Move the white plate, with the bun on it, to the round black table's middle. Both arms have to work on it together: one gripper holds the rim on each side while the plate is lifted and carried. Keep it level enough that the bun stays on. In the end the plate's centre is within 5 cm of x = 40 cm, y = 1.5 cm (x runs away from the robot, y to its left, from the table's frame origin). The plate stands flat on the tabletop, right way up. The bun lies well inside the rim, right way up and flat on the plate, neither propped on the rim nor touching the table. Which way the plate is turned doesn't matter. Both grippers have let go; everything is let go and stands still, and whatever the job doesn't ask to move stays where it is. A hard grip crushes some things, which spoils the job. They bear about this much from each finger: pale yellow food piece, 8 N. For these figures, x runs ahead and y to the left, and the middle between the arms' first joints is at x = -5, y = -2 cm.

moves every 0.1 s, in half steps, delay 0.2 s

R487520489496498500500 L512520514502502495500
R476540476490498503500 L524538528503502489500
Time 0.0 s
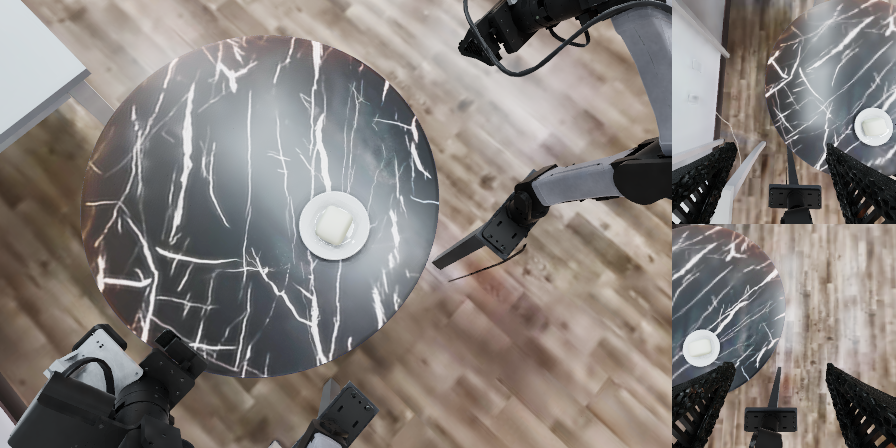C576 R560648367464587534569501572094 L437649237464588531568502573094

R464556465486496503490 L536556542506502486490
R458554463486500507490 L542554550509502486490
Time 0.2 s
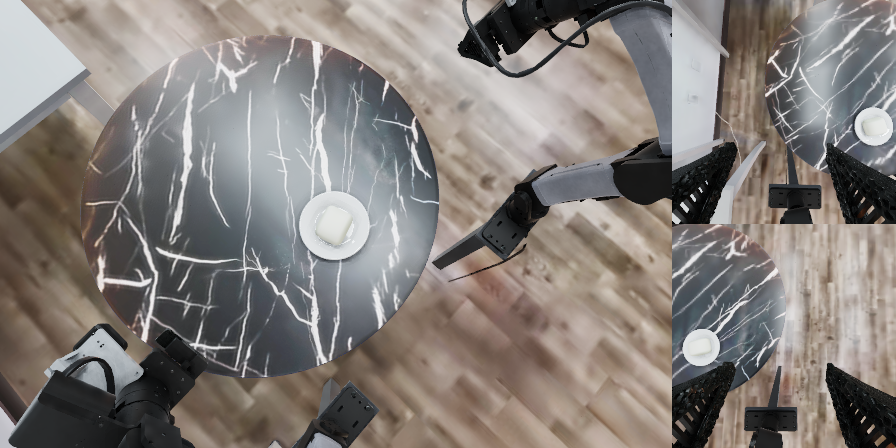C576 R559652366465589530568502573094 L438652238468590530569500573094

R454546463489502513494 L543548552512500489494
R452548464487502514492 L541544553517500489492
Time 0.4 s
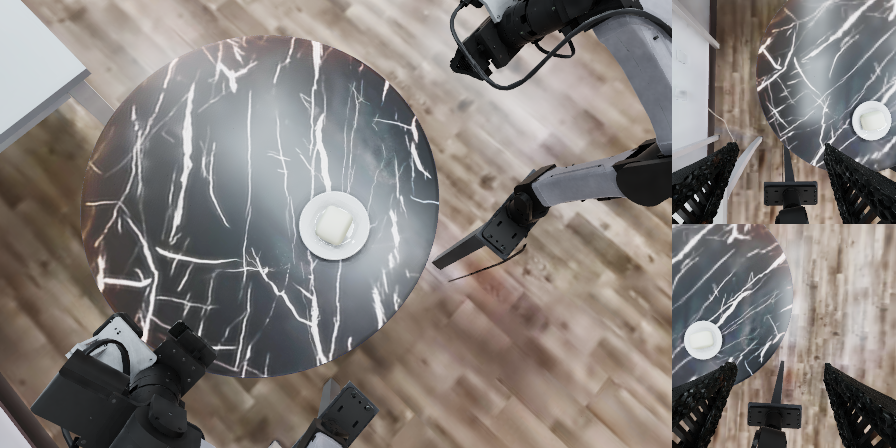C576 R556658362466591525566505575085 L442659242474592529570497571085

R449548463485502515492 L542544555518498486492
R446546465483502516500 L543544556517498484500
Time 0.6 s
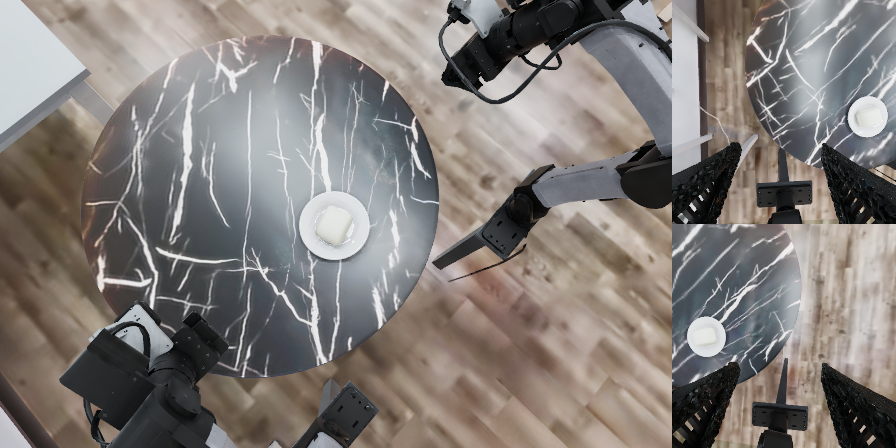C576 R554662360466591522566507575083 L444663244476592530571495571083

R445548464482502516492 L545544560518500484492
R444548462480502517492 L545546560519500481492
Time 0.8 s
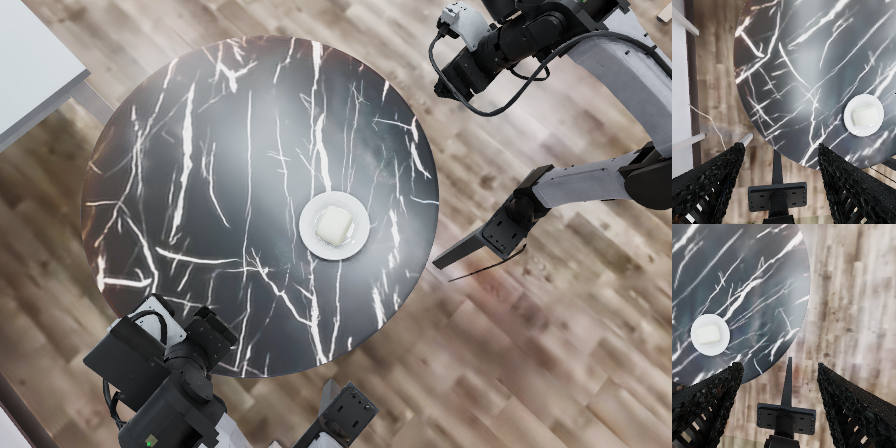C576 R550669356465592516565511575077 L448669248481593531571490570077

R443550460480500517496 L545548560519500481500
R442550458477500517491 L546546562520500478491
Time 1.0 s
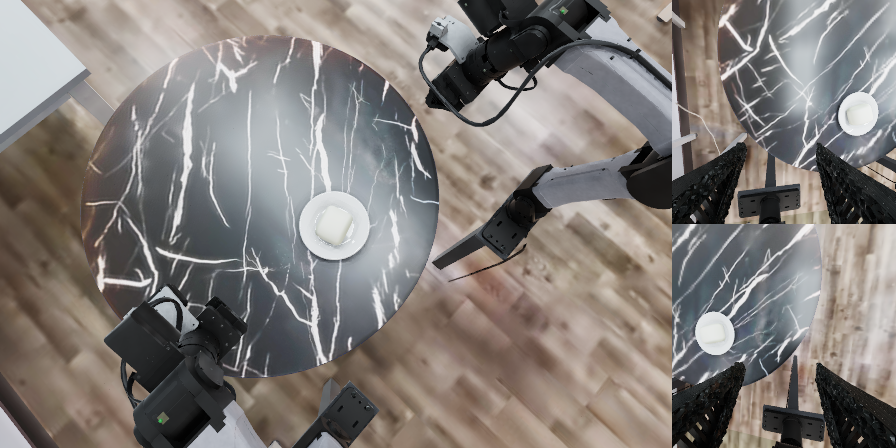C576 R547674353464593511564516575070 L452675252486593533571486570070

R439550457477500517491 L547548563519502476491
R440552459474500516495 L545550564518502475495
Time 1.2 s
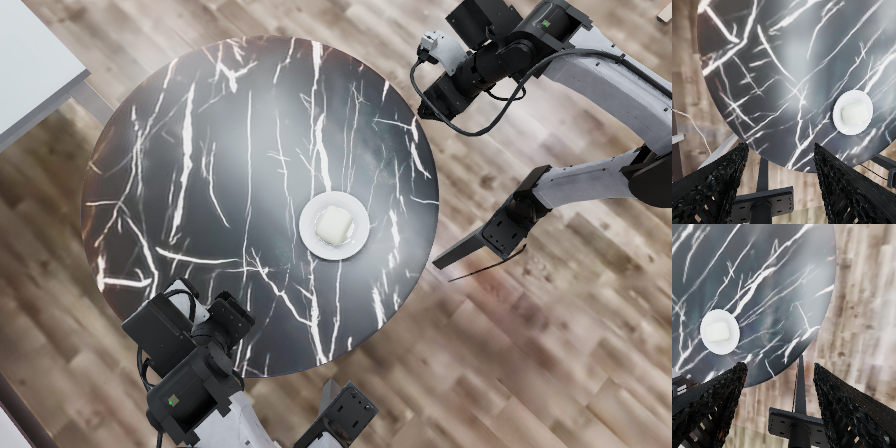C576 R545678350462592508563520575068 L454678255489593534570482569068

R439558457472500515490 L548556565517502473490
R439558457469498514490 L549560567516504471490
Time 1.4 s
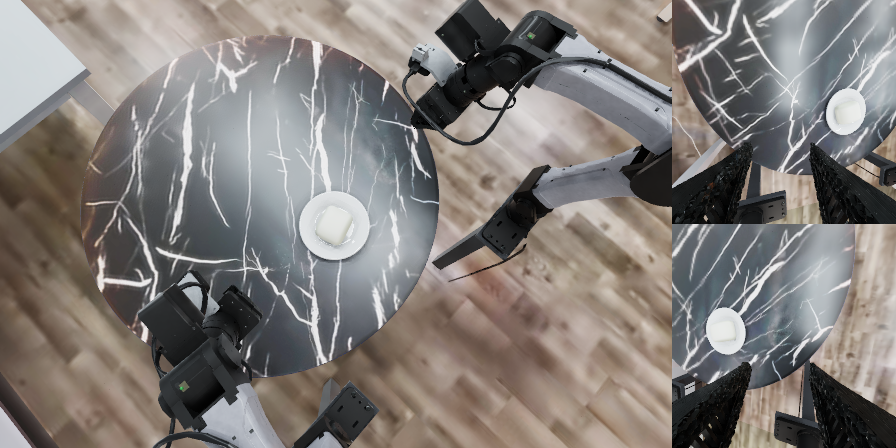C576 R541682347460592503562525575062 L458682259494593537570477568061

R438558456469498514495 L550558566518504470495
R437556454467496515488 L550556569519504467489
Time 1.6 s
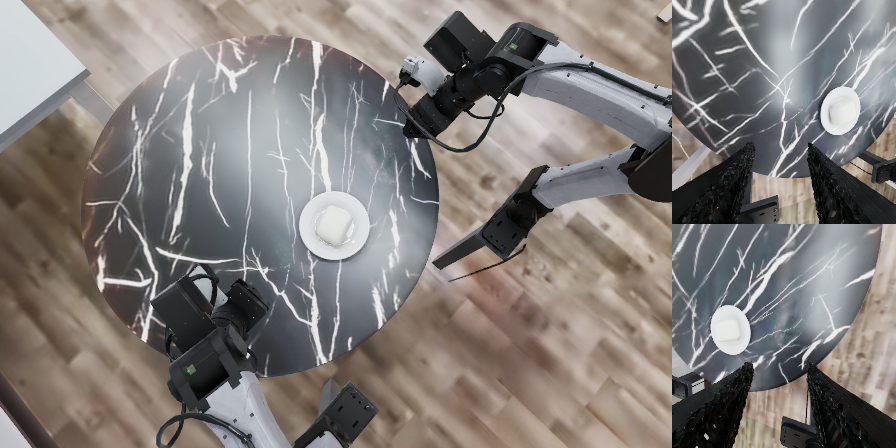C576 R538688344459591496561530573054 L461688262500592539569472567054

R438556451465496516488 L551556568518504466489
R438554451464496514494 L553552567518506466493
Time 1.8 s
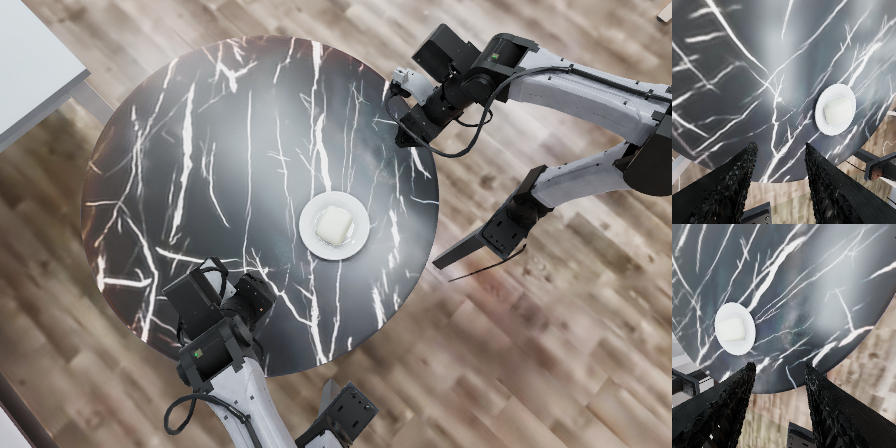C576 R534695340458590488559537571047 L465695267508591541567464565047

R439552448463494515489 L555552566519506463488
R439548448461494516489 L556548563520506460489
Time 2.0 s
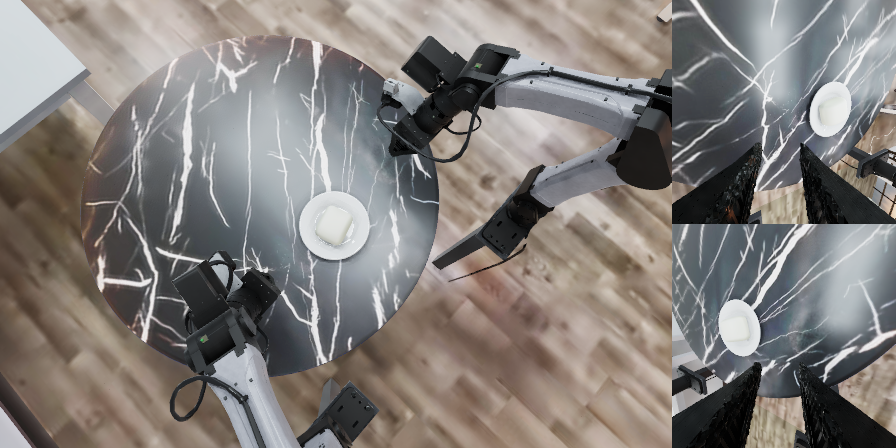C576 R530700336457588480558544569041 L468700272515589543565458564041

R445542452463494515494 L550540557519506463494
R452534455464496514492 L548532552520506465492
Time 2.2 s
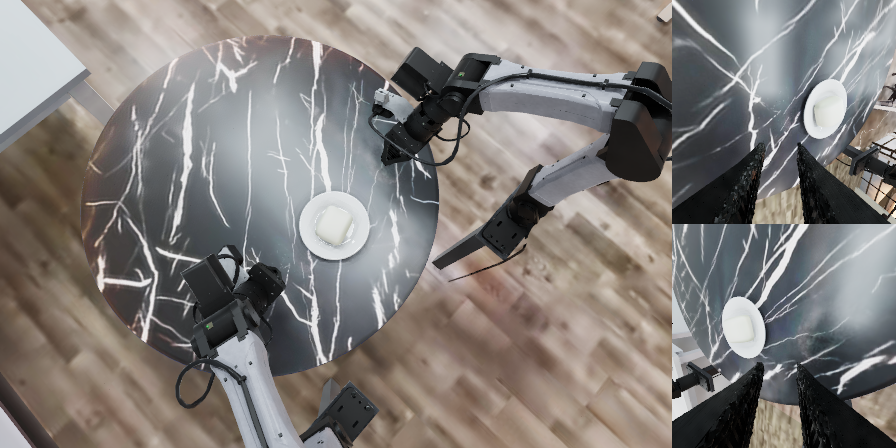C576 R527704334456586474556548567033 L471704275521587545563453562033

R458524459466496513492 L542522546519506467492
R464518462468496512500 L540518538517508468500
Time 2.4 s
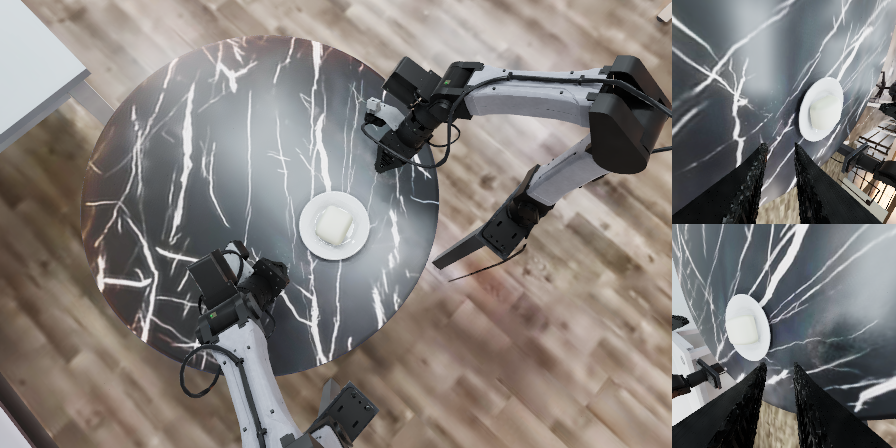C576 R524708331455583467554555564028 L473708278528584547559447560029

R472516467472496510500 L536514531515508472500
R477514469475496509500 L535512524512506476500
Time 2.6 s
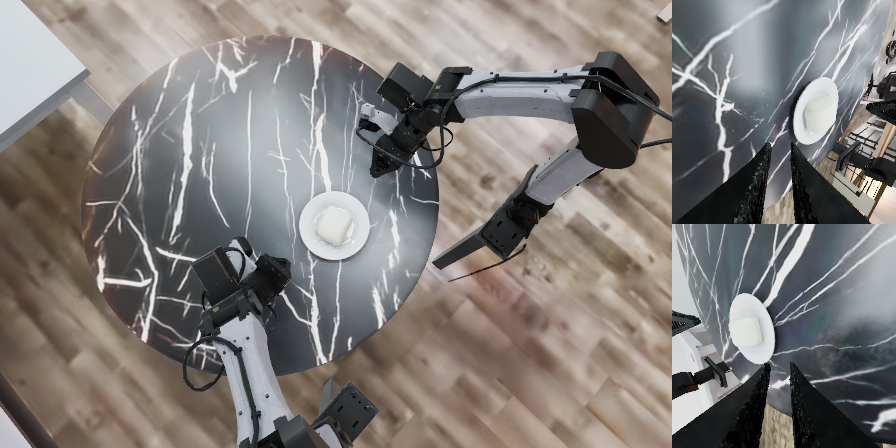C576 R521711329453580462553560561023 L475711281533580549556441558023

R484506474480496506500 L531504516509506479500
R487504475480496506500 L530504514508506480500
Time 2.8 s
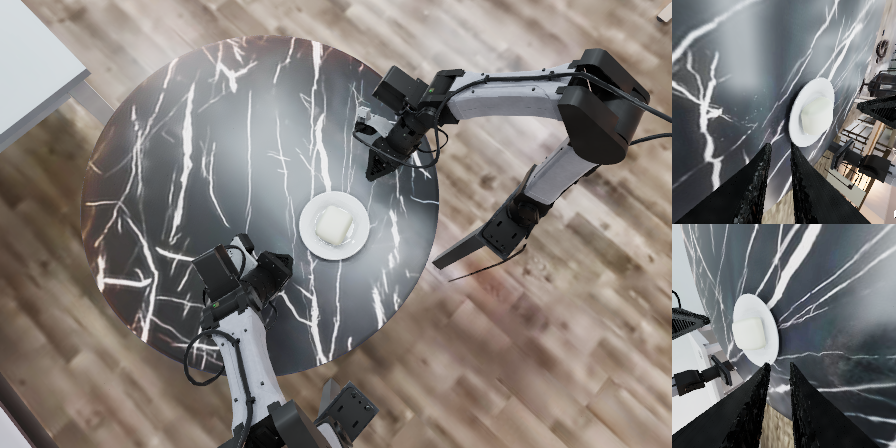C576 R519713327452576457551564558023 L477713283538577552553436556023

R489506474480496504500 L527504513508506480500
R489510474477496503500 L529508512507506478500
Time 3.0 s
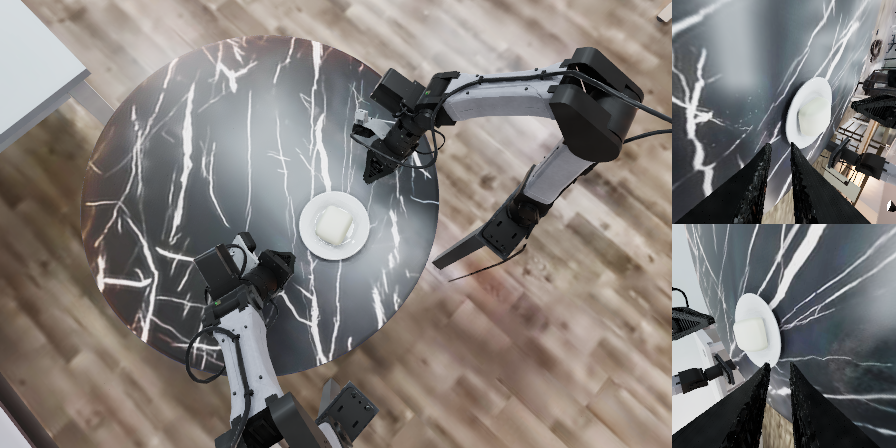C576 R518713327451575455550566557023 L477713284540575552552435555023

R489510474477496503500 L529508512506506477500
R489508474479496502500 L530508509505506479500
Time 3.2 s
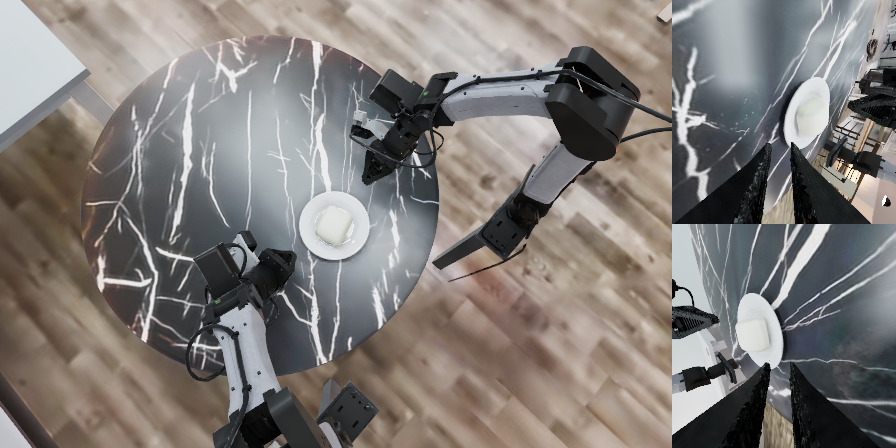C576 R518714326451573452548568555023 L478714285542573553551432553023

R491500478481498503500 L526504507504506482500
R492498481486498503500 L522498504504504486500
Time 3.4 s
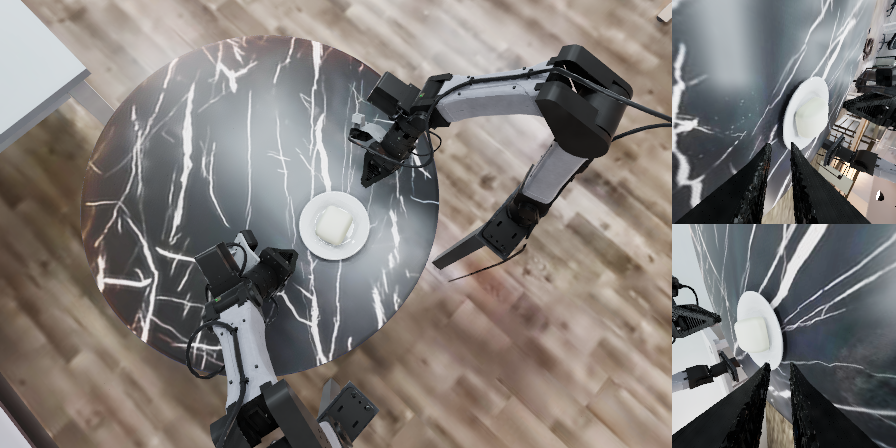C576 R517716325451572450548569554023 L479715286544572553549431553023

R494496485488498502500 L522496502502504487500
R497496486489498501500 L521496500502504487500
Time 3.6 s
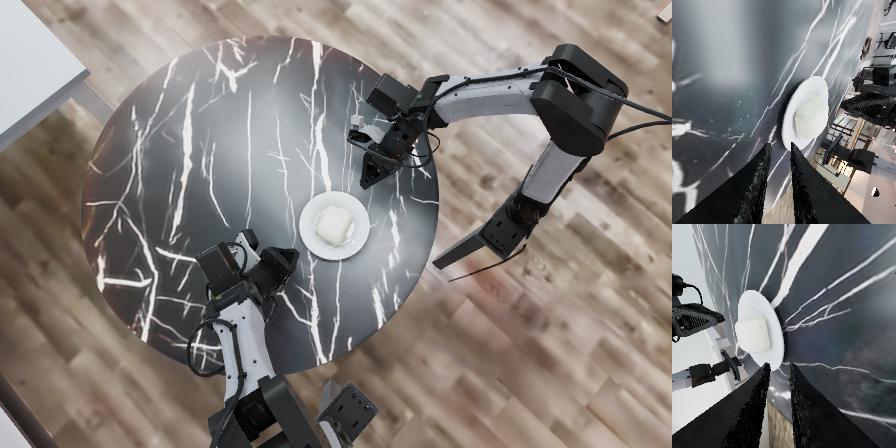C576 R517716324451571449547571552023 L479716287546571554548430552023

R497498486488500499500 L521498500502504487500
R497498486488500499500 L520498499501504488500
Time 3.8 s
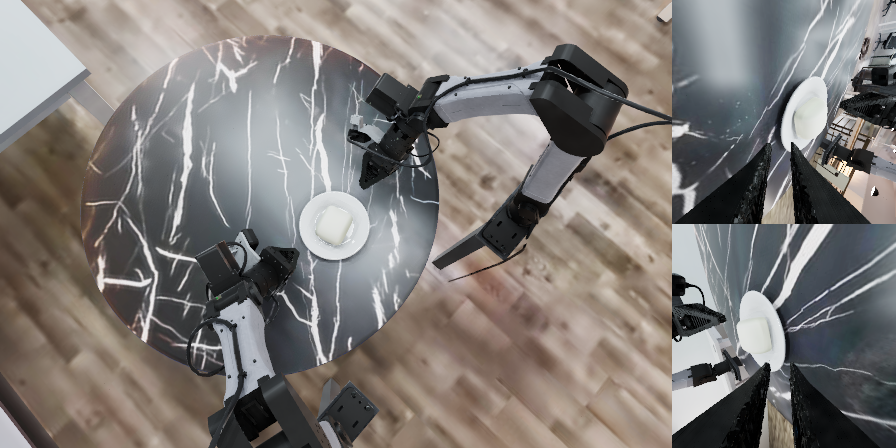C576 R516716324451570448547571552023 L479715287546571554548429552023

R498498488491500500500 L517500498502504490500
R498498492494500501500 L512500498501502493500
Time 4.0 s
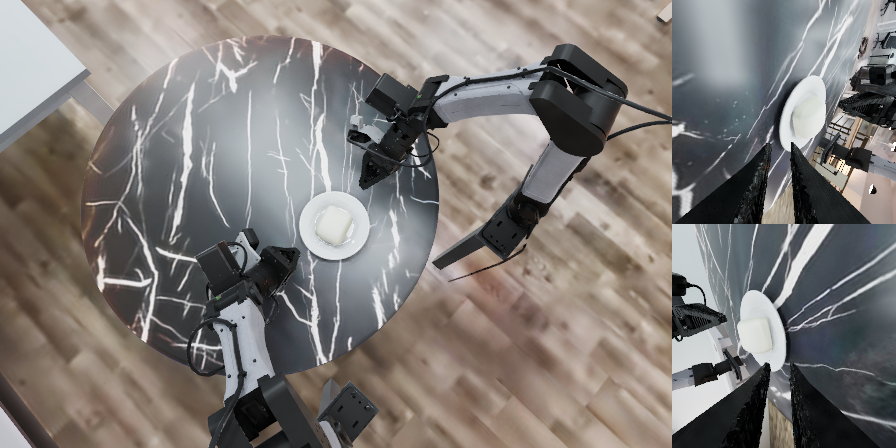C576 R516716324451569447547572551023 L480715287548569554547428551023

R498498496 L507500496
hold
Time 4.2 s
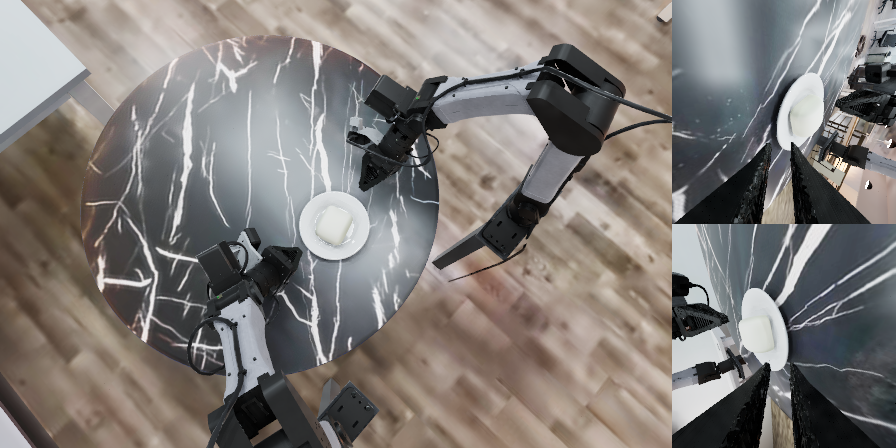C576 R516716323451568446547573550023 L481715287549568554546427550023

hold
hold
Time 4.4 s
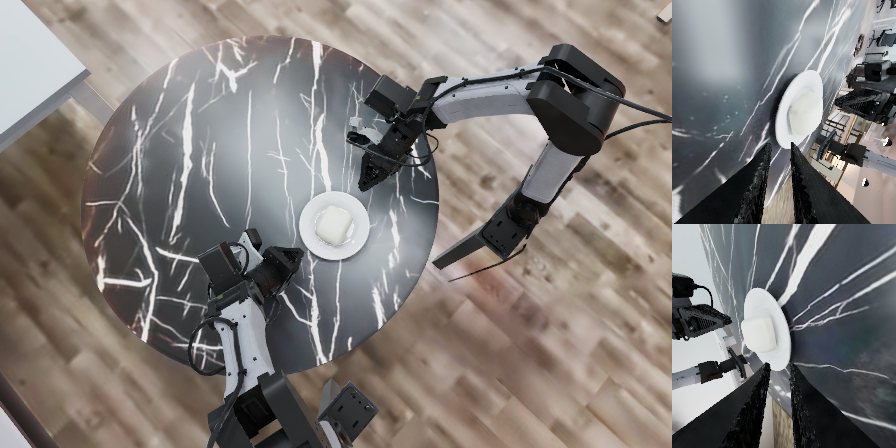C576 R516715323450567445546574549023 L482715287551567554545426550023

hold
R504524498 L506524499
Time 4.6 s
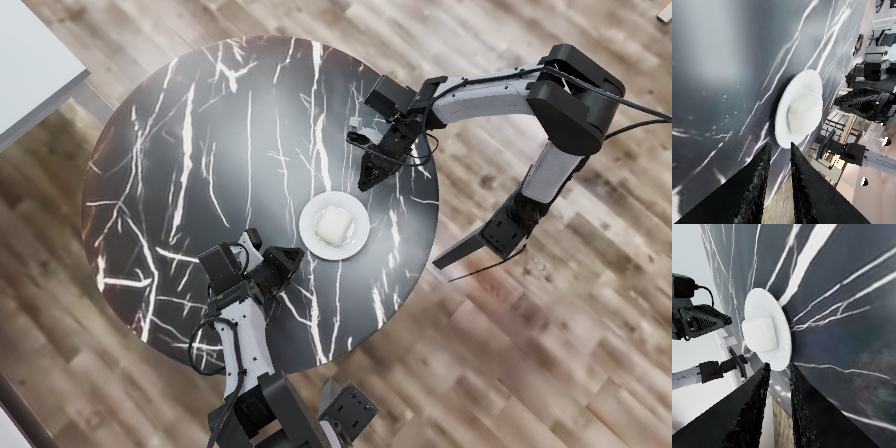C576 R516715323450567445546574549023 L482715287551567554545426550023

R504546495 L512544498
R504544495 L512542498
R501540497 L508538503
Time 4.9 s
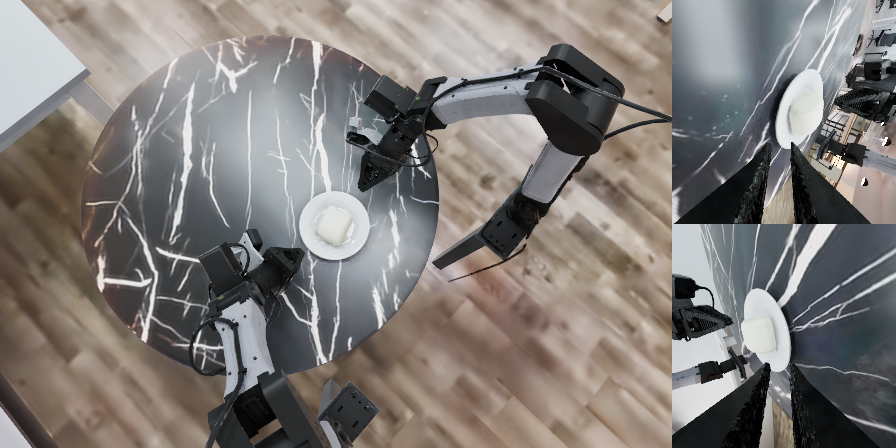C576 R516718322451567445547574548023 L483718286551567553544426550023

R494530501 L501528511505498506500
R494524501 L498522510505498506500
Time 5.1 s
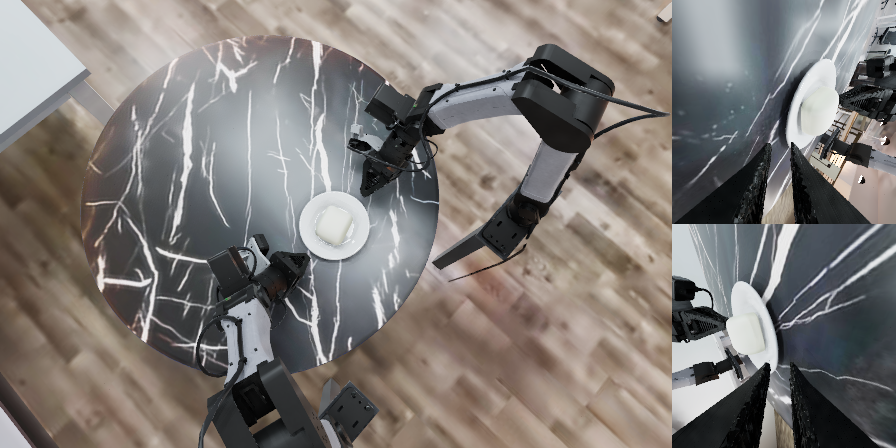C576 R517721321452568444548574548023 L485721285552567552544426552023

R489518492 L506516515
R485510490 L505510522501498506500
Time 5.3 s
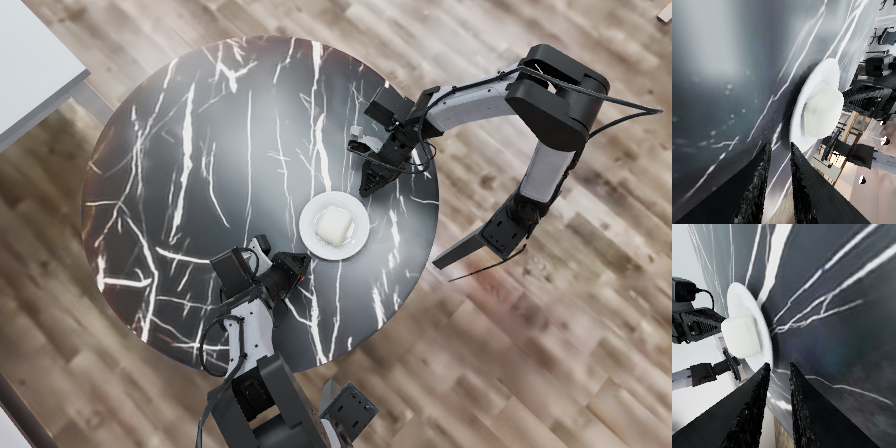C576 R517724321451567444547574548023 L486723285552567553544426551023

R487510489 L506510520
R491510491 L503510514497496506500
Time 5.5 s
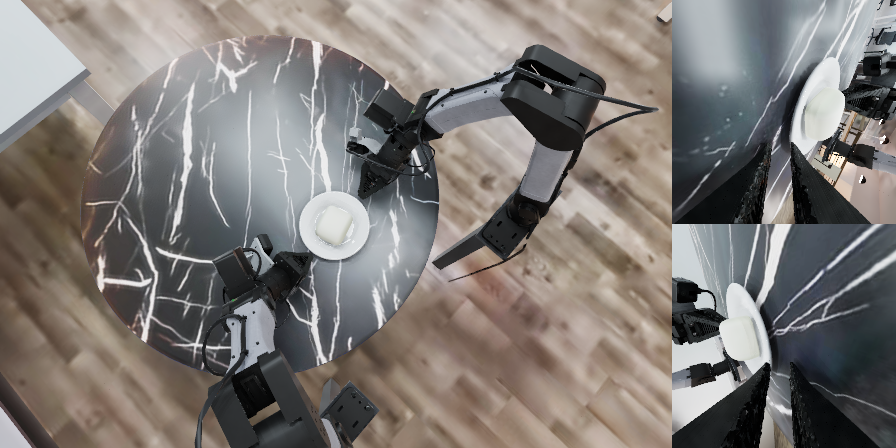C576 R516724321450566444546575548023 L487724286552566554544425549023

R492510493 L498508514497496506500
R492508493504502495500 L499508516497496506500
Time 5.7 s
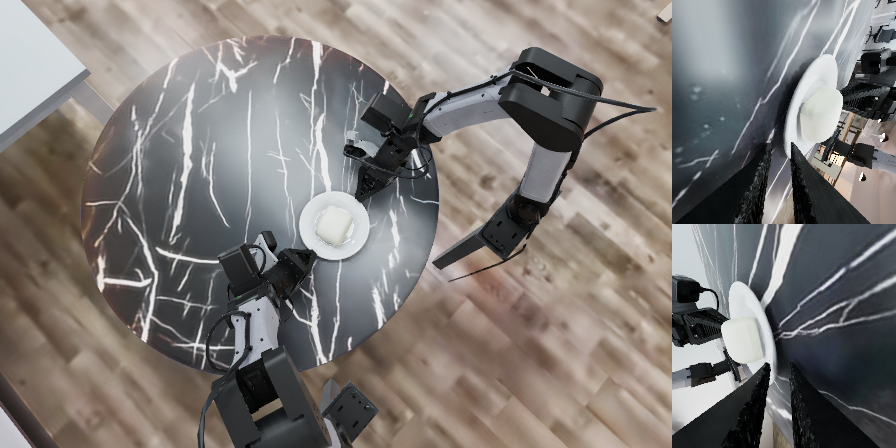C576 R514724319450566444545575548023 L488724288553565554544424548023

R490508494504502495500 L499506516497496506500
R489508497504504495500 L499506519497496506500
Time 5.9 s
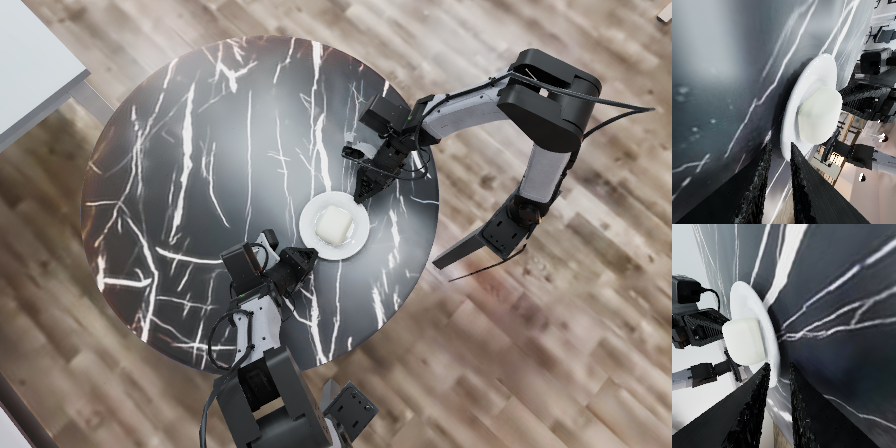C576 R513724317450565443545576548023 L490724289553565554544424548022

R490508503507504496500 L495506516495496507500
R492508506507504496500 L489506513497496508500
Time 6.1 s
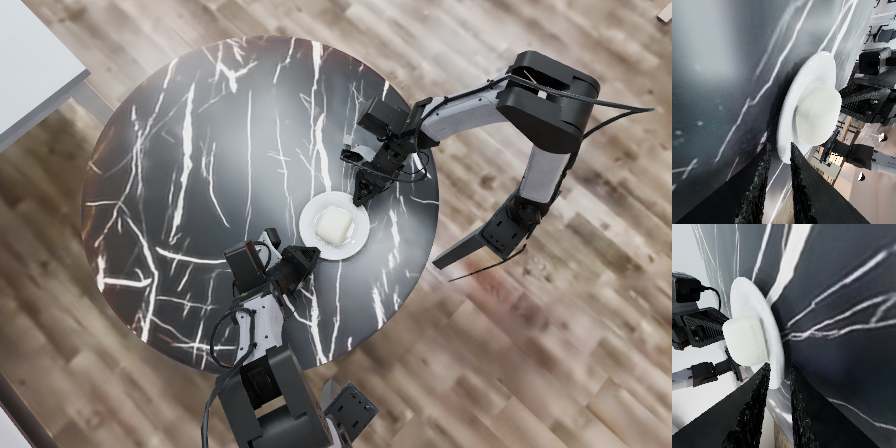C576 R513724316451565442545576547023 L490724289554565554544424548022

R497508511507504496500 L486506512496494509500
R498508513508504498500 L485506510497494508500
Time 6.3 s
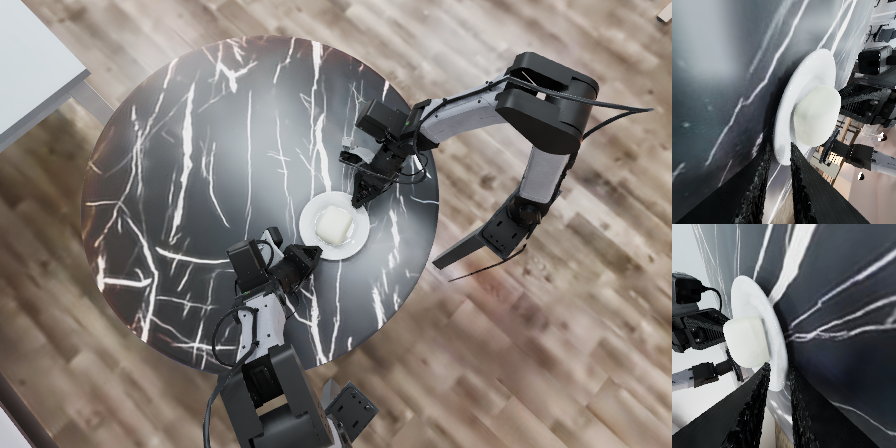C576 R513724315451565442545576547022 L491724290554565554543424548022

R498508513508504498500 L485506510497496508500
R498508513508502498500 L484506508497496508500
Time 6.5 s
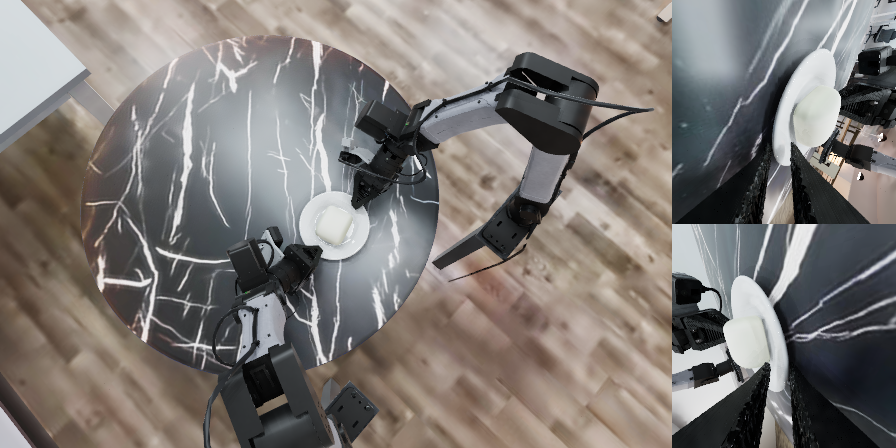C576 R512724315451565442545576547022 L491724290554565554543424549022

R498508510508502498500 L484506508497496508500
R498508510507502496500 L488506507497496508500
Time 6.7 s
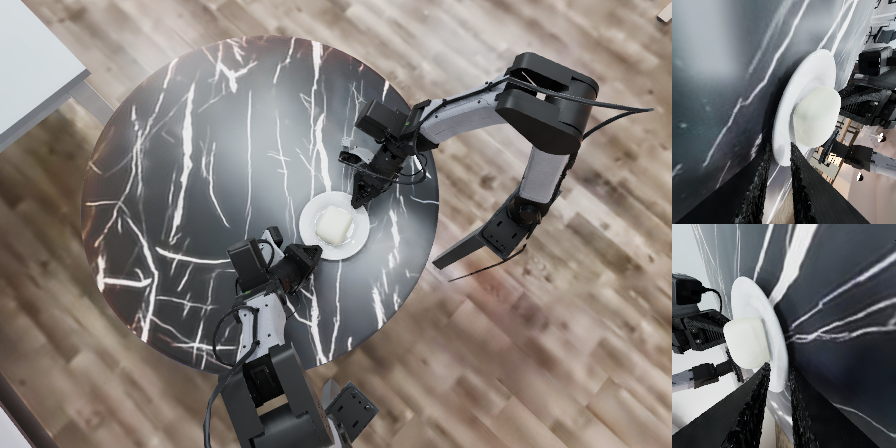C576 R512724315451565442545576547022 L491724290554565554543424549022

R498506510505502497500 L490506503497498506500
R498506510505502497500 L493506499
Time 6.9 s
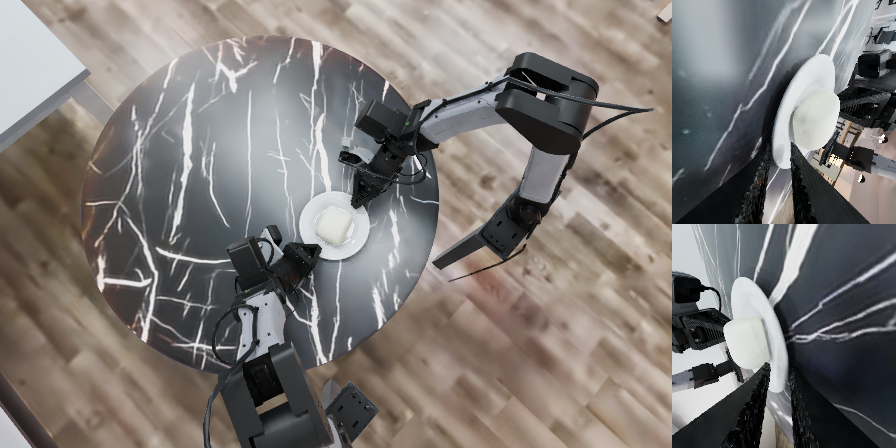C576 R512724315451565442545576547022 L491724291553566554544425549022

R497506508505502497500 L495504498
R499506507505502497500 L497504495
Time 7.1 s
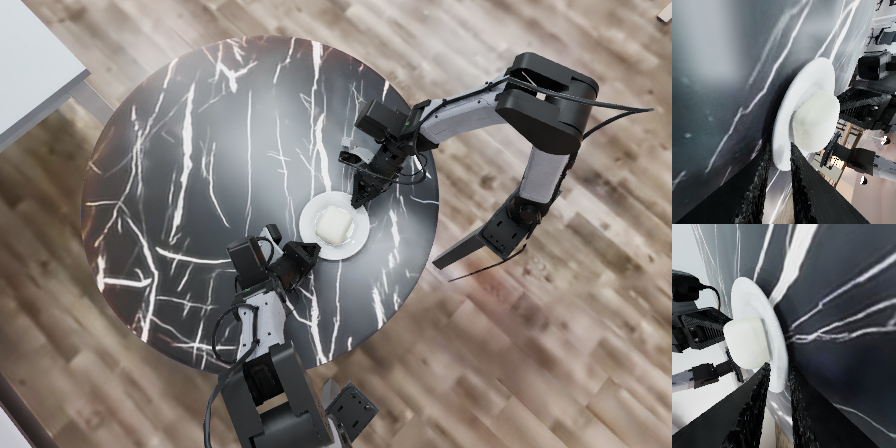C576 R512724315451565442545576547022 L490724292551567554545425549022

R501506506 L499504494
R503506505 L499504494
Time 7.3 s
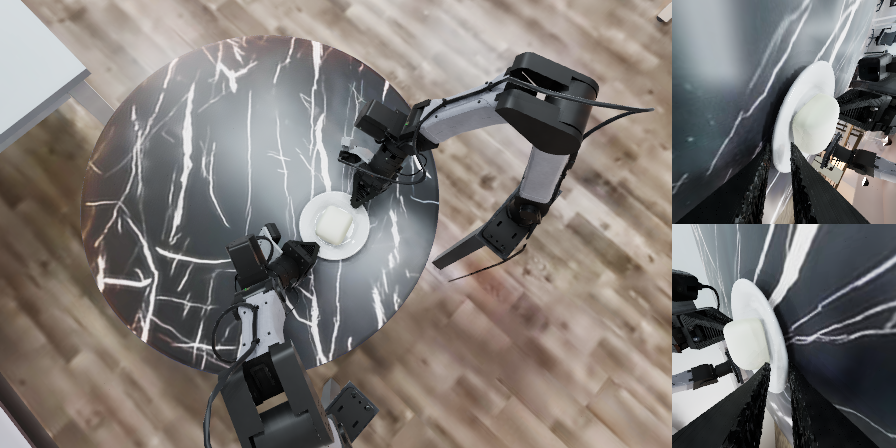C576 R512724316451566443545575548022 L490724292551567554545425549022

R502504504 L500504496
R502504504 L500504496
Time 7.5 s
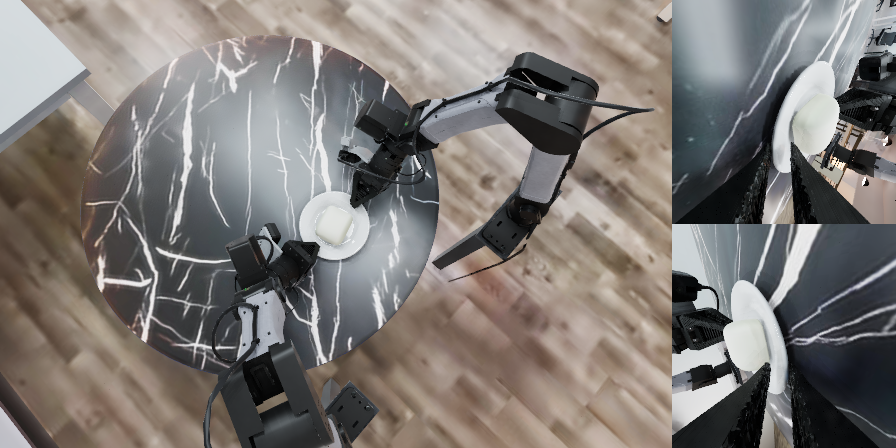C576 R512724316450566443545575548022 L490724292551567554545426549022

R504504503 L501502497
R504504500 L501502497
